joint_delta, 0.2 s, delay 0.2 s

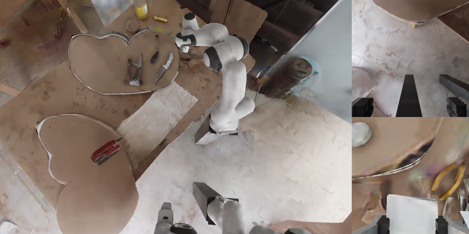R joints -65 31 1 -107 -3 140 -9, 276 -887 123, -2 -3 -100, -13 -99 3, 42. L joints 0 -38 0 -158 -1 120 45, 331 302 305, -1 -1 -100, 0 -100 1, 78. Camera 304 2 1289, 2 -25 -97, -100 -7 0

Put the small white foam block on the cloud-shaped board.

R617604496669490435593458
